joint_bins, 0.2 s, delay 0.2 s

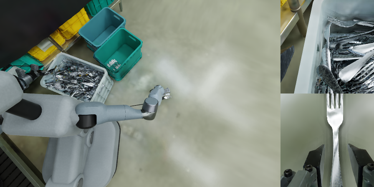R joints -37 23 -44 52 154 -8 32, 277 -712 49, 4 -28 -96, -98 -20 2, 29. L joints 105 -46 -57 -126 -45 36 7, 415 339 374, 78 -20 -60, -24 -97 1, 101. Camera -36 -482 1365, 25 1 -97, 5 -100 0

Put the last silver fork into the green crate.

128 128 129 128 127 128 128 75 128 128 128 128 128 128 128 255
